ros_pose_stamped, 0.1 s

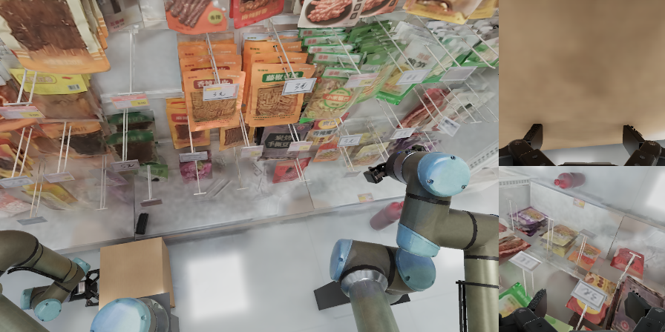R 269 -350 865, 52 -29 -80, -20 87 -44, 88. L 225 601 63, 10 -79 -61, -99 -7 -8, 88. Camera -61 162 1539, 47 -17 -86, -19 -98 9
right_pose: {position: {x: 0.2689, y: -0.3500, z: 0.8653}, orientation: {x: -0.160, y: 0.936, z: -0.195, w: 0.245}}
right_gripper: {position: 0.0876}
left_pose: {position: {x: 0.2255, y: 0.6007, z: 0.0629}, orientation: {x: 0.642, y: -0.626, z: 0.347, w: 0.273}}
left_gripper: {position: 0.0876}

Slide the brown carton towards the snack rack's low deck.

right_pose: {position: {x: 0.2589, y: -0.3427, z: 0.8563}, orientation: {x: -0.174, y: 0.930, z: -0.214, w: 0.245}}
left_pose: {position: {x: 0.2284, y: 0.5849, z: 0.0661}, orientation: {x: 0.644, y: -0.630, z: 0.342, w: 0.267}}
